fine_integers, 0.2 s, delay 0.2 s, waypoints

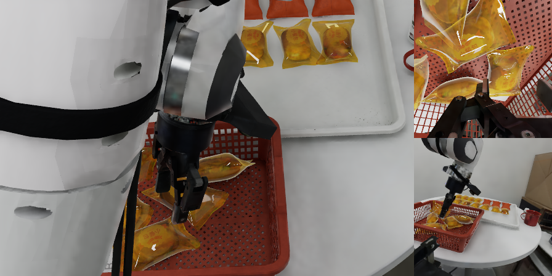R 391 33 91, -29 22 -93, -81 -57 11, 63. Camera -97 -209 855, 61 21 -76, 19 -97 -12
39081,3253,9075,-26695,14260,5616,6294

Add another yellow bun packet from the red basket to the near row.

37900,4129,5950,-26700,14187,5758,6274
